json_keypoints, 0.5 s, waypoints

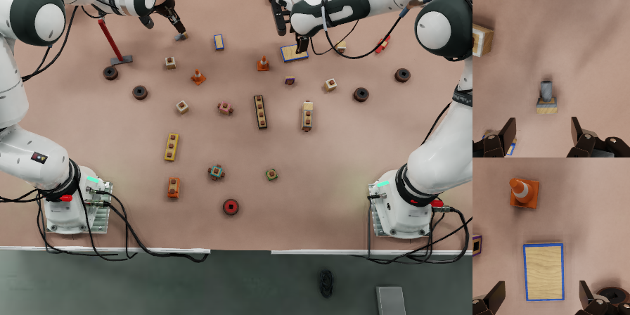R 527 -202 66, 0 0 -100, 98 20 0, 89. L 595 226 76, 14 -22 -97, 85 52 0, 68. Camera -264 -1 1123, 31 1 -95, 1 -100 0
{"right": {"points": [527.3, -202.1, 186.0, 473.9, -213.0, 66.0, 580.6, -191.3, 66.0]}, "left": {"points": [578.8, 252.1, 191.9, 632.6, 248.6, 76.0, 557.6, 202.5, 76.1]}}

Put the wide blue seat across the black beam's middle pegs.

{"right": {"points": [522.7, -186.1, 152.1, 469.6, -198.5, 32.1, 575.7, -173.9, 32.1]}, "left": {"points": [580.1, 253.8, 147.6, 633.9, 249.7, 31.7, 559.2, 203.4, 32.0]}}
